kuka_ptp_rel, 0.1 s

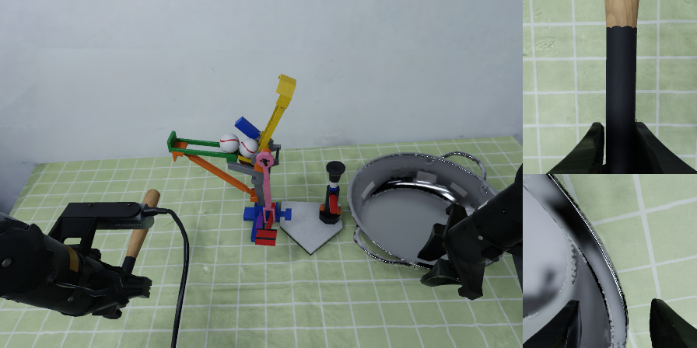R joints 1 91 -45 27 46 87, 268 -223 68, 10 33 -94, -97 25 -1, 36. L joints -22 62 -41 5 57 -23, 202 232 148, 26 0 -96, -4 -100 -1, 15. Camera 13 14 547, 71 4 -70, 0 -100 -7

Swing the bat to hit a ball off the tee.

R: GRIP(36.3)
L: GRIP(0.0)
